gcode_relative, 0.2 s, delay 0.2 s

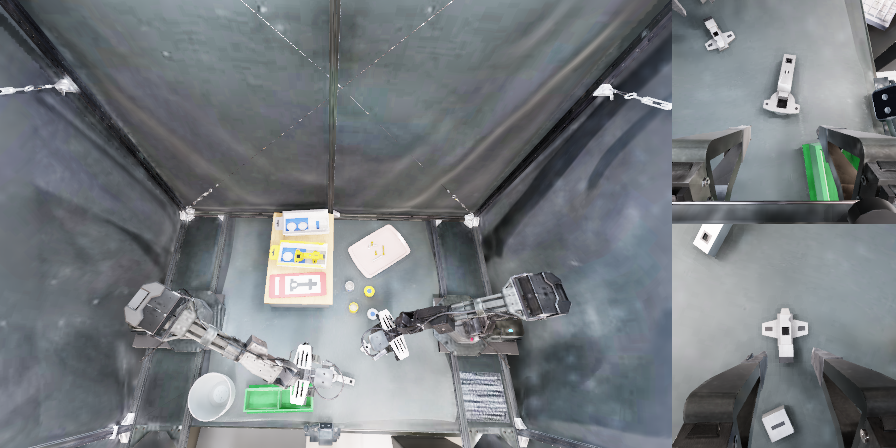R -66 -157 52, -20 49 -85, 92 40 2, 33. L -168 30 87, -4 -49 -87, -100 10 0, 62. Camera -164 1 1135, 44 -2 -90, 1 -100 3

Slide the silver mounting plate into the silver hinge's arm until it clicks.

T1 G91 G1 X0.0 Y0.0 Z0.0 A0.0 B0.0 C0.0 S34.0
T2 G91 G1 X0.0 Y0.0 Z0.0 A0.0 B0.0 C0.0 S62.2
